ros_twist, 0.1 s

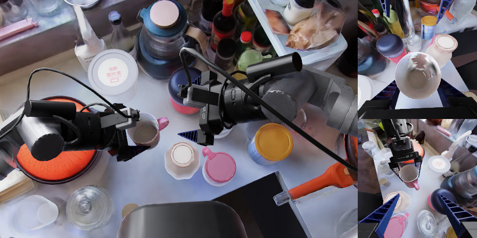R 373 -48 240, 11 73 -67, 99 -14 1, 103. L 352 52 152, 11 -76 -64, -99 -13 -1, 77. Camera 132 -24 1060, 27 -2 -96, -6 -100 0

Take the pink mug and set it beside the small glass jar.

right_twist: {linear: {x: -0.081, y: -0.222, z: -0.070}, angular: {x: -0.12, y: 0.05, z: -0.65}}
right_gripper: {position: 0.103}
left_twist: {linear: {x: -0.201, y: 0.097, z: -0.092}, angular: {x: 0.03, y: 0.08, z: 0.66}}
left_gripper: {position: 0.063}
